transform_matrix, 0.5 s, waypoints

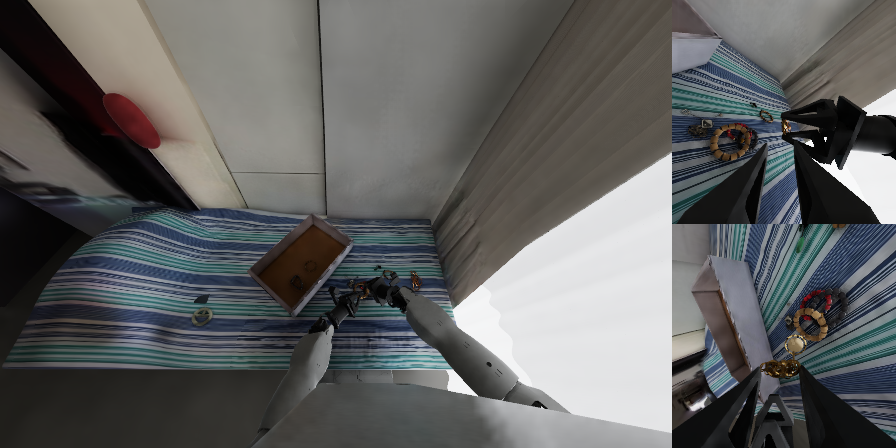R 458 -94 157, 46 44 -77, -61 -49 -63, 44. L 422 -37 166, 70 -69 -18, -36 -55 75, 31. Base. Camera 159 58 1041, 59 0 -81, 0 -100 0
right matrix: 0.652 -0.606 0.455 0.458 -0.757 -0.485 0.438 -0.094 -0.045 -0.631 -0.775 0.157; gripper: 0.044
left matrix: 0.620 -0.359 0.698 0.422 0.461 -0.553 -0.694 -0.037 0.636 0.751 -0.177 0.166; gripper: 0.031
base: 0.000 0.000 0.000

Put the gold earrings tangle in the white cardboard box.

right matrix: 0.652 -0.606 0.455 0.458 -0.757 -0.485 0.438 -0.091 -0.045 -0.631 -0.775 0.158; gripper: 0.038
left matrix: 0.620 -0.359 0.698 0.416 0.461 -0.553 -0.694 -0.047 0.636 0.751 -0.177 0.165; gripper: 0.032
base: 0.000 0.000 0.001
